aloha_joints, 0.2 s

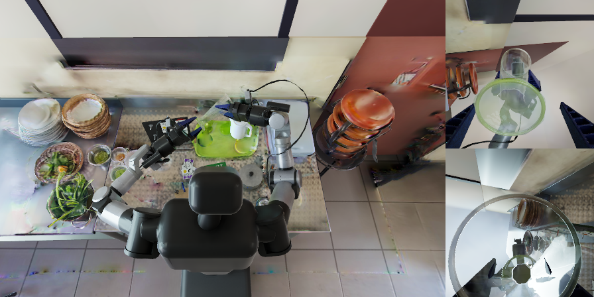R joints -58 -33 -3 -81 -93 72 -58, 539 -38 372, 42 89 -19, 16 -27 -95, 59. L joints -34 55 -33 -97 11 -31 -49, 485 58 344, 52 -79 33, -18 27 94, 103. Camera -162 -31 1309, 47 -2 -88, -1 -100 2
[-0.587, 0.952, -0.571, -1.697, 0.200, -0.537, -0.851, 1.00, -1.010, -0.582, -0.046, -1.414, -1.617, 1.254, -1.007, 0.57]

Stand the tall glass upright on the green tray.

[-0.539, 0.982, -0.562, -1.713, 0.207, -0.567, -0.843, 1.00, -1.052, -0.609, -0.066, -1.313, -1.648, 1.294, -1.079, 0.29]
